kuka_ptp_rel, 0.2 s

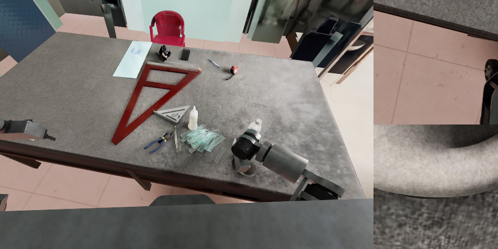R joints 124 -94 34 51 25 -79 -42, 380 -284 25, 0 -4 -100, -100 5 0, 70. L joints -103 -61 97 -118 -30 109 -20, 414 562 266, 24 0 -97, 0 -100 0, 78. Torso joints 17. Base. Camera 84 -4 849, 55 -3 -83, -3 -100 2

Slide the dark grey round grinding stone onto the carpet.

R: PTP_REL {A1 -1.20, A2 1.91, A3 0.67, A4 2.95, A5 -0.29, A6 -0.85, A7 -0.22}
R: GRIP(69.7)
